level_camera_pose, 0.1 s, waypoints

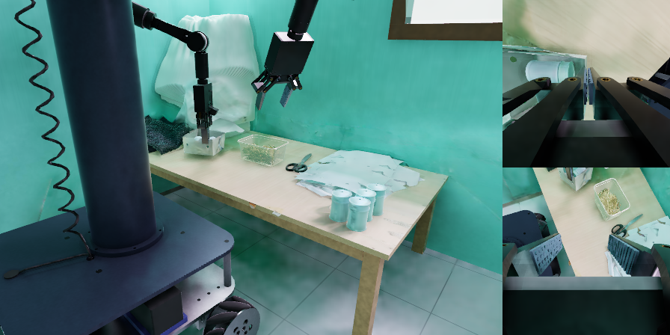R 55 182 952, -22 86 45, 89 -1 45, 70. L -171 371 1243, 1 100 -1, -20 -1 -98, 2. Camera 452, 0 36 93, 100 0 0
R514546488478586545589499545070 L457593561501600499480499402002

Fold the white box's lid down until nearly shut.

R514545488476586546589500546072 L455593560502600502473502404000
